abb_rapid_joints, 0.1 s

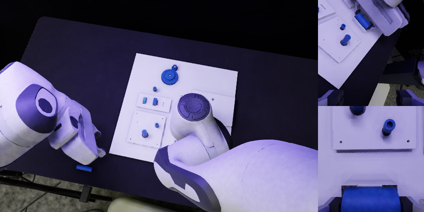R joints -4 31 19 -131 -28 158 -7, 487 -84 39, 0 0 -100, 100 1 0, 59. L joints -28 6 24 -145 -51 124 128, 391 137 156, -23 -60 -77, -66 -49 57, 61. Camera 305 -50 807, 33 7 -94, 22 -98 0
T_ROB_R: MoveAbsJ [-3.6,31.4,18.9,-130.9,-28.0,158.5,-6.9], vmax, fine, tool0;
T_ROB_R: g_MoveTo 59.4;
T_ROB_L: MoveAbsJ [-28.0,5.9,24.5,-145.1,-50.6,123.5,127.7], vmax, fine, tool0;
T_ROB_L: g_MoveTo 60.6;

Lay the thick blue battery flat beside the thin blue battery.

T_ROB_R: MoveAbsJ [-3.6,31.3,18.9,-130.9,-28.0,158.5,-6.8], vmax, fine, tool0;
T_ROB_R: g_MoveTo 51.7;
T_ROB_L: MoveAbsJ [-26.2,8.0,24.7,-141.7,-57.9,114.1,120.8], vmax, fine, tool0;
T_ROB_L: g_MoveTo 61.2;
